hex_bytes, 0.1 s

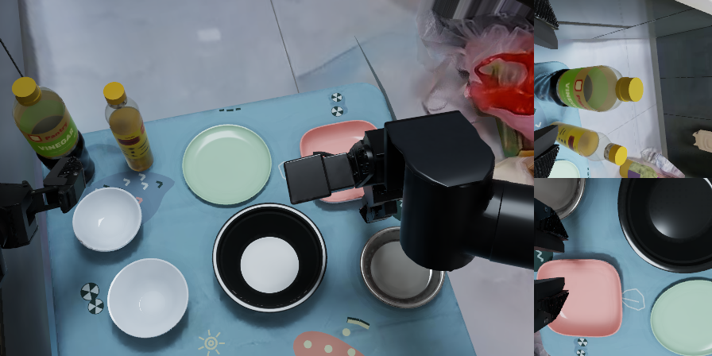R 136 845 378, -5 96 26, -20 -26 94, 29. L -298 741 374, -1 57 82, 100 0 1, 82. Camera 921, 0 91 42, 100 0 0

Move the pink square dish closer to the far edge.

7F57EF880800800800A89800800800800800800000
